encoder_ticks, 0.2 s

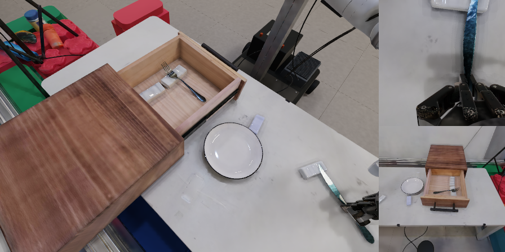R joints -61 -18 264 -106 -73 -100 -75, 267 475 13, 0 0 -100, -100 -6 0, 10. Camera 693 301 549, -19 -40 -90, -92 39 2
1356,1845,5052,846,1213,909,1191,10

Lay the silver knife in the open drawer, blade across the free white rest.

1336,1827,5088,860,1233,896,1186,0
